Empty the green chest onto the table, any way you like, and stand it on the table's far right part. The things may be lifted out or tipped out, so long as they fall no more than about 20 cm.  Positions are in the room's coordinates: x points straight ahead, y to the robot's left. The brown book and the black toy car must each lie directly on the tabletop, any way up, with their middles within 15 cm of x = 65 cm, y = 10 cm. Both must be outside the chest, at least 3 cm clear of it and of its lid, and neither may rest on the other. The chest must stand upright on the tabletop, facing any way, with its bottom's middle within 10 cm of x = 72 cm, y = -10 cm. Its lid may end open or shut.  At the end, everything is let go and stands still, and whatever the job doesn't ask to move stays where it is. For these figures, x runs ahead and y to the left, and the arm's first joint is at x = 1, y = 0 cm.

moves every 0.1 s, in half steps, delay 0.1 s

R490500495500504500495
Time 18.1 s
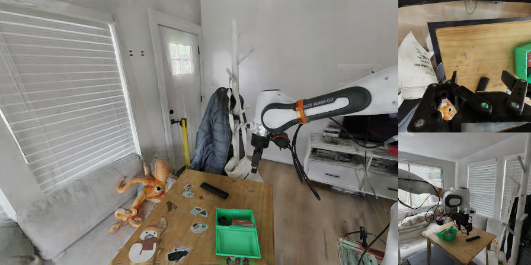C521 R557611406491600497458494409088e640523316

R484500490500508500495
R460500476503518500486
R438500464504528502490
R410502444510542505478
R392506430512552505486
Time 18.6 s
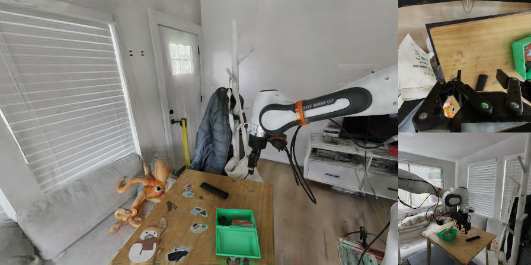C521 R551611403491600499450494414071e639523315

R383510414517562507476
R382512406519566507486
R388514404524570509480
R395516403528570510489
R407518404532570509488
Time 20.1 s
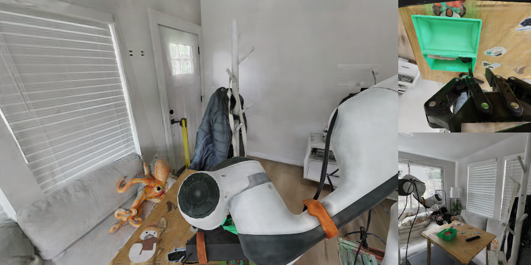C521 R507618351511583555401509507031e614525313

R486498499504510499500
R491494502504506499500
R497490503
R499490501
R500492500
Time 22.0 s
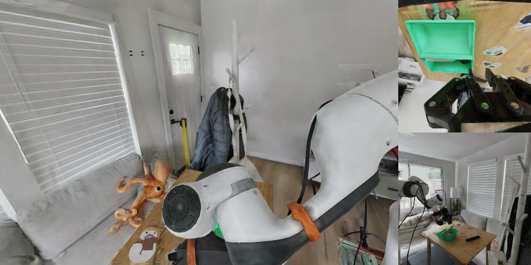C521 R505621352516580557401510514031e607527317

R525560550499492501500
R523554544499492501500
R518546535498494504500
R512542529498494504500
R510534523498496504500
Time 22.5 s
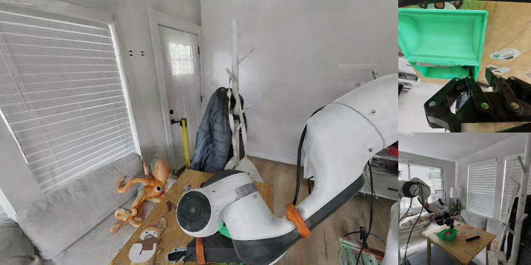C521 R508631360516580558401511512031e607527319

R507528517
R505520512498498504469
R502516509497498505469
R502512506497498505473
R502510506497498505483
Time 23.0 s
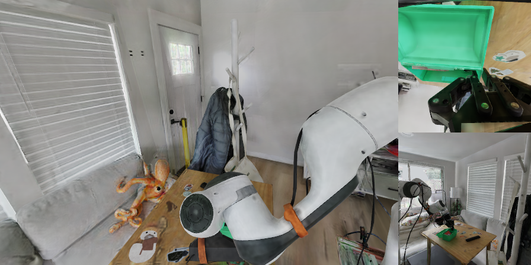C521 R509634362515580558401511511012e606527319

R504510504498498504493
R504510504
R502502506
R502496506
R490478506
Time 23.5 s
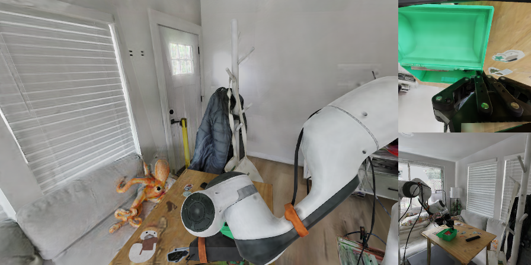C521 R509634362514580558401510511003e607527319

R478460509
R458440510
R440426511
R444430509
R451446506498500494497
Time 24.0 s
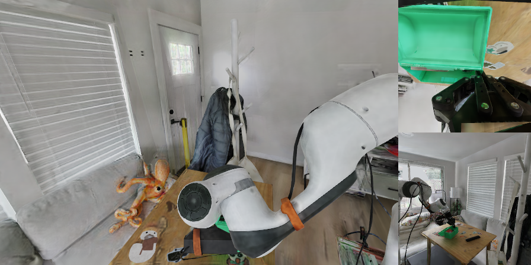C521 R503628364511581558401506510003e606527320

R469466501498500491497
R483480496496500490497
R492486494499500490497
R498488491499500490497
R499486490499500490497
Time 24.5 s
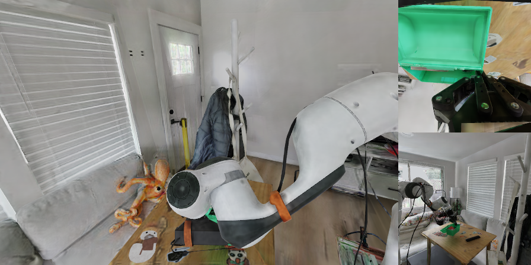C521 R499624365510581557401505510003e604528321

R499484490501500492497
R498484491499500493497
R500490494
R503498497
R503502500
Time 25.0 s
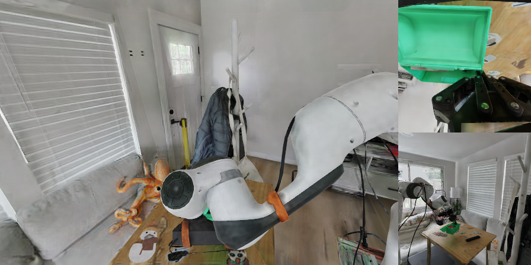C521 R498622364513581558401509509003e603528321

R503504500
hold
hold
hold
hold
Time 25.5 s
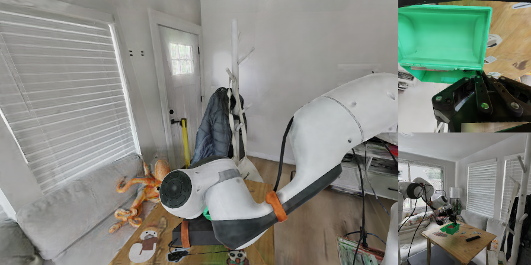C521 R498622364514581557401510510003e602529322

hold
R496498501496504501497
R492496499491506502497
R476494500480514504497
R463492501470520505497
R442492501453530510497
R425494502443536513497
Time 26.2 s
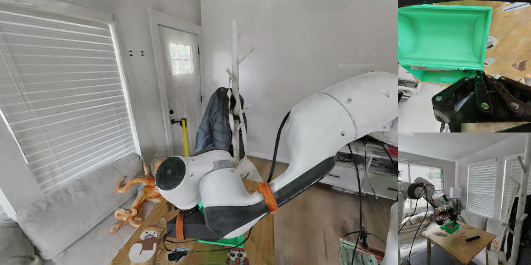C521 R496621363515587547402509516003e601530324

R412496503434540519497
R403498505431542521497
R401500502428542527497
R401502502429542531497
R404502500430540535497
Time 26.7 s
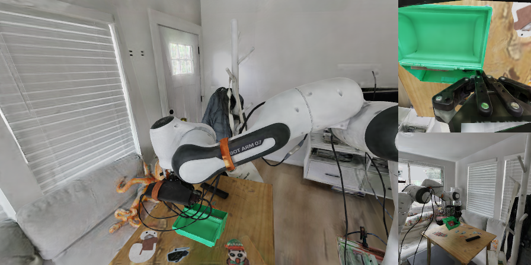C521 R482619362509600503408507537003e593536334

R402502501431538540497
R406502500433536546497
R411502499433534548497
R422504500437532550497
R433508500439530552497
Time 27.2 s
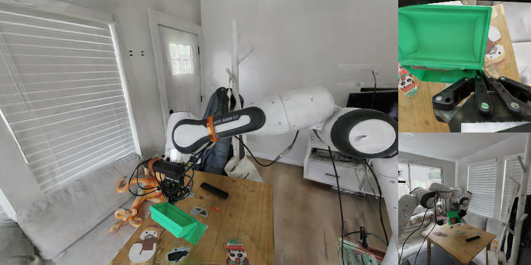C521 R466619361478589459416504554003e591541346

R452512500445526549497
R465514499448522546497
R477514501455516540497
R486512502460514536497
R490510506463510533497
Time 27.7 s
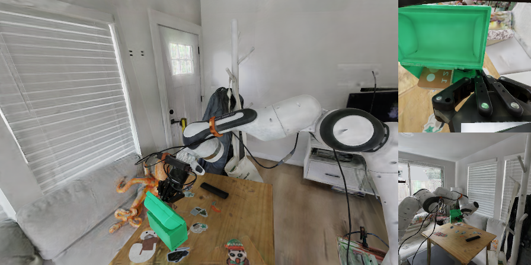C521 R456619361451560437421499561003e594545355

R491508508463508530497
R489508512466508528497
R489508512464506526497
R490504509467504524497
R491500508470502521497
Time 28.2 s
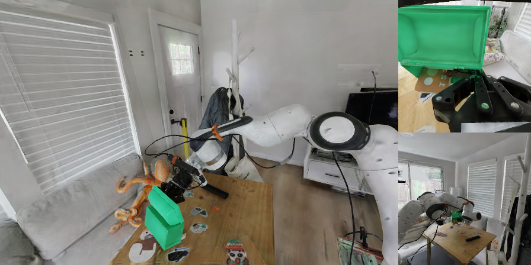C521 R454620363437531428424494564003e596552365

R493496507475502514497
R493494507480502510497
R496494504486502505497
R500494503490500501497
R503494500493500498497
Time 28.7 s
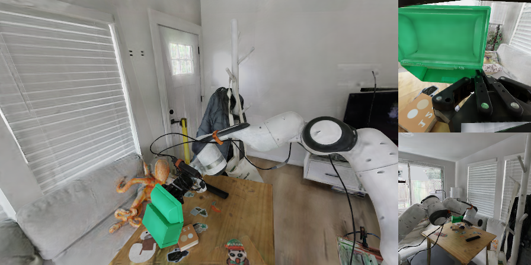C521 R452621364435517426425493565003e596558370

R503496500493500495497
R504498499493500495497
R506500500493502495497
R506502500495502494497
R506504500
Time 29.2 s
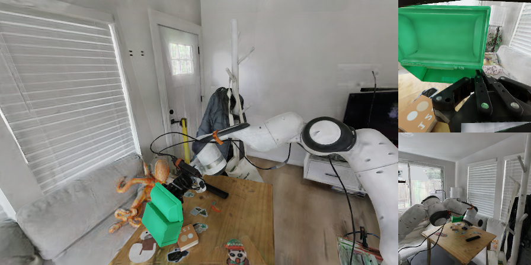C521 R452620365435515426425494565003e596558371

R503504497
R503504495
R503504495
R503504497
R504504499
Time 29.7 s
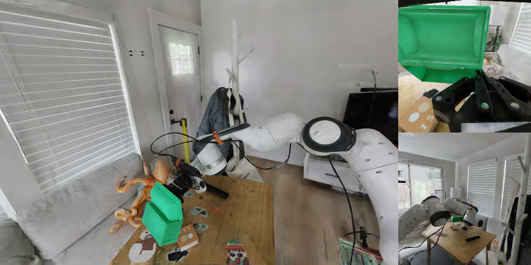C521 R452620364434514426425497566003e596559371

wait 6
R504500504506502495497
R505498509506504489497
R510498523514510474497
R515500535524514460497
R521496554541516450497
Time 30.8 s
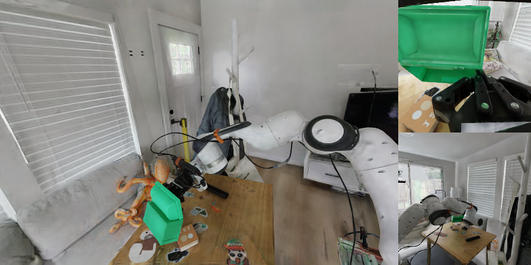C521 R453620366434521428426499567003e597556369

R523492565556518442497
R520478573570510443497
R514464579577504448497
R505450584580492458497
R500448588580480464497
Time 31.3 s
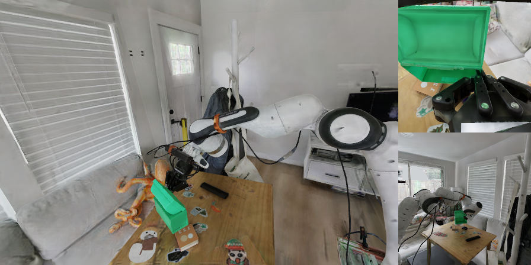C521 R459618380445567449430496571003e596545357

R497456588577470466497
R493466592573462468497
R486484593570458467497
R479500594570454467497
R470524590567450467497
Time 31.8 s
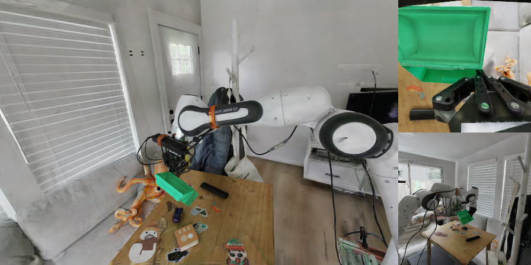C521 R462607396469594486415480549003e589544349

R468540587567446467497
R467556583565448464497
R467564580565450464497
R469572570560454463497
R468578566557456465497
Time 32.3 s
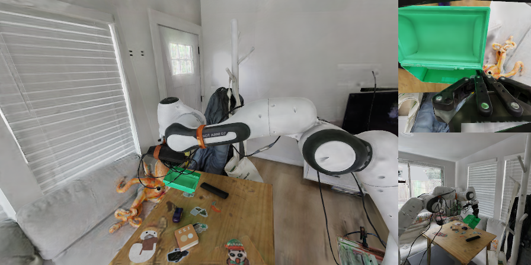C521 R461611413489597523402485515003e579552347

R465584557553462466497
R466588552550466469497
R468588539540472473497
R470586527533476476497
R475574514524482482497
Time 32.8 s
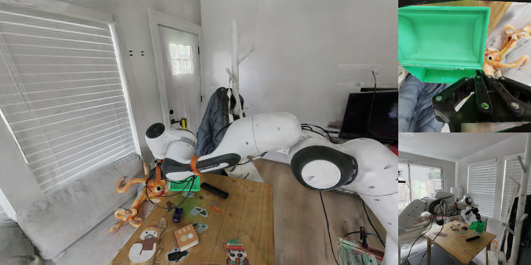C521 R459623424499586551400502496003e572559344

R478564506516486485497
R482554500510488491497
R482546495506490495497
R483540493504492496497
R486536491504494496497
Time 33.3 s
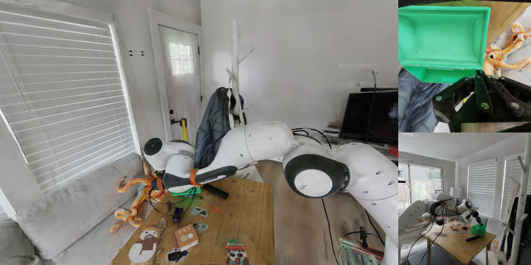C521 R458631426501582557401507491003e569563344

R485532489504494496497
R485528489504494496497
R484526488504494496497
R485526489504494496497
R485524489503494495497
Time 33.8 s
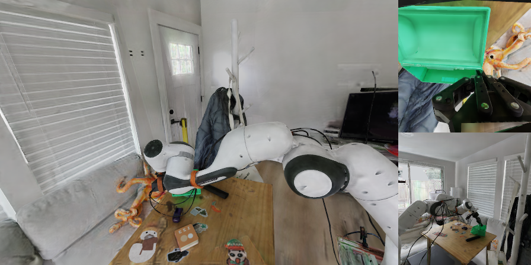C521 R457632426501582558401508491003e569563344

R489518494
R493508498
R494508500
R494508500
R494508500
R494508500
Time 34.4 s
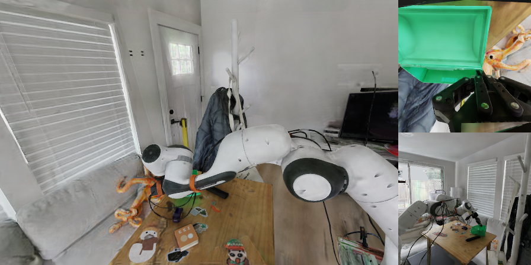C521 R456634425501580560401510489003e568564343

R497508500
R499508499
R501508499
R503508497
R503508497
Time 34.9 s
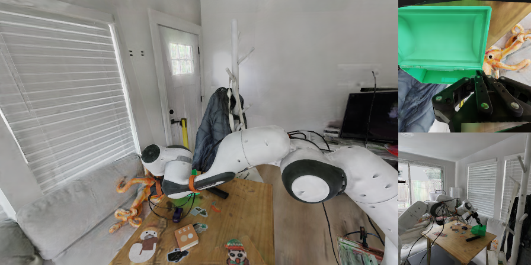C521 R455634426501580560401510489003e567565343

R503508497
R503508497497502500527
R503508497497502500527
R503508497497502500524
R503492500499500501514
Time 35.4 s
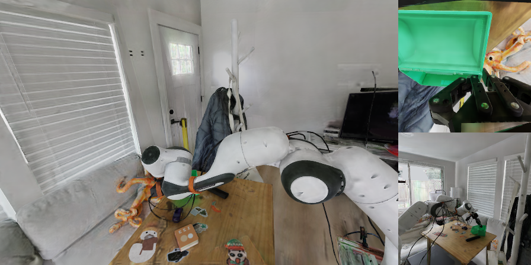C521 R455636425501581559401510489020e567566343

R506480498
R506470492
R510450475
R514432461497500500500
R532408434490498501500
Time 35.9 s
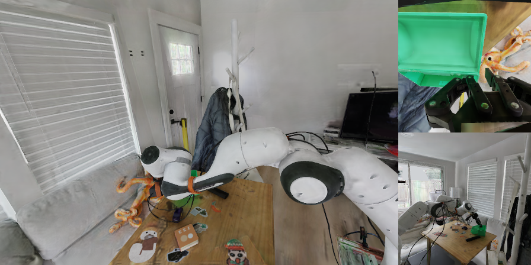C521 R454635424500581558401509488030e567565343

R551392412482496500500
R579384390472494501500
R605384377463490501500
R618394380463490501500
R624406387465490499500
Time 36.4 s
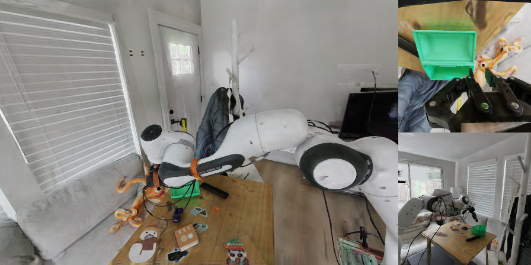C521 R457619409495589544401503484030e575553339

R610432410473494497500
R593454431482496495500
R569478457490498495500
R551492476
R539498487
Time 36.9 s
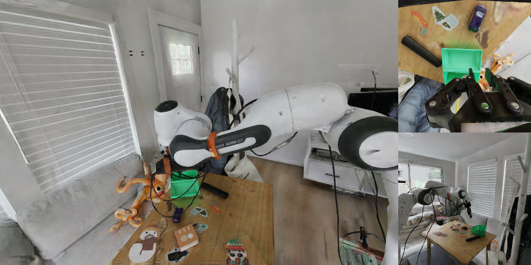C521 R469607396493595530402499481030e588539335

R534496494
R530492495
R527490495
R522494494
R513498494
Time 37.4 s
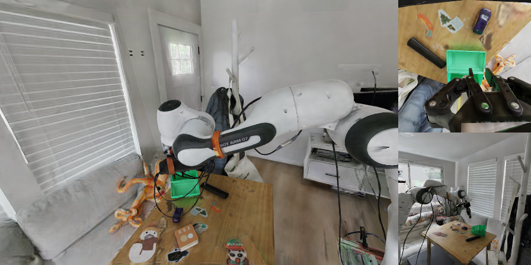C521 R472607395495595529402500481030e590537334

R504504496
R497506500
R493504504
R491502505
R488500505
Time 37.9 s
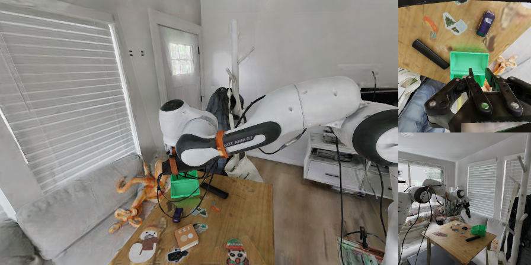C521 R475607394495595529402501480030e592536333

R490502504
R491502502
R493502504
R494502502
R494502502
R494502502
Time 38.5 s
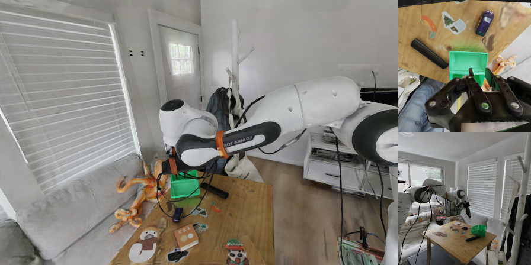C521 R474607394495595529402501480030e592536334

R494500502
R494498502
R497496503
hold
hold
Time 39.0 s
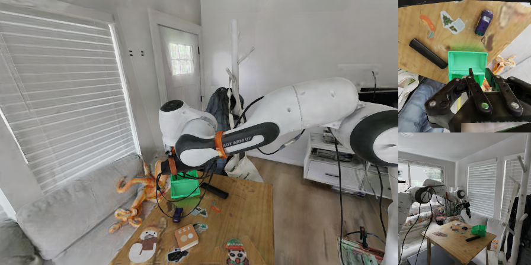C521 R473607394494595529402500480030e591536334

hold
hold
hold
hold
hold
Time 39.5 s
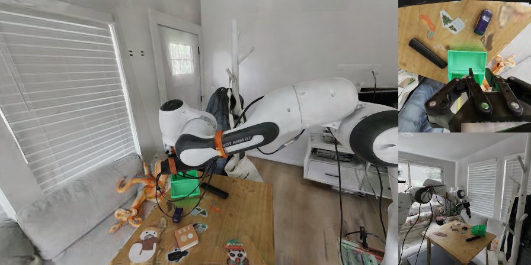C521 R473607394494595529402500480030e591536334

hold
hold
hold
hold
hold
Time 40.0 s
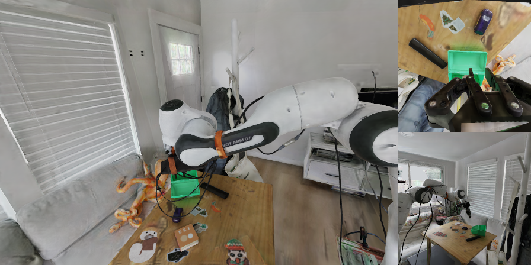C521 R473607395494595529402500480030e591536334

hold
hold
hold
hold
hold
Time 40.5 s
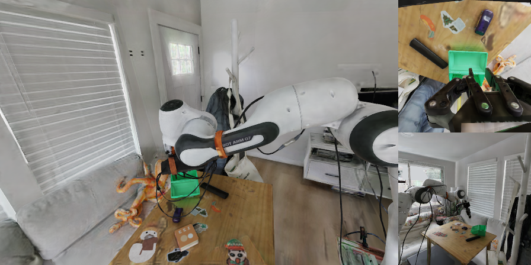C521 R473607395495595529402501481030e591536334

done
